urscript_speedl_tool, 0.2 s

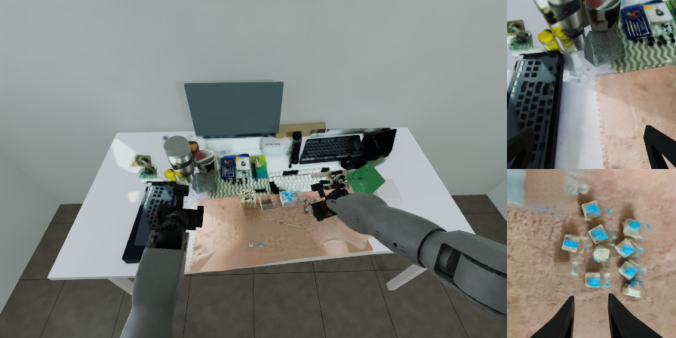R 265 903 521, -11 94 32, 95 1 32, 27. L -231 725 435, -9 63 77, 99 15 0, 89. Base. Camera 943, 0 77 64, 100 0 0

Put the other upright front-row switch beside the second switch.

speedl(in_tool([-0.005, -0.002, 0.017, 0.00, 0.00, 0.00]), a=5) # right
rq_move(173) # right
speedl(in_tool([0.000, 0.000, 0.000, 0.00, 0.00, 0.00]), a=5) # left
rq_move(2) # left
set_base([0.000, 0.000, 0.00])
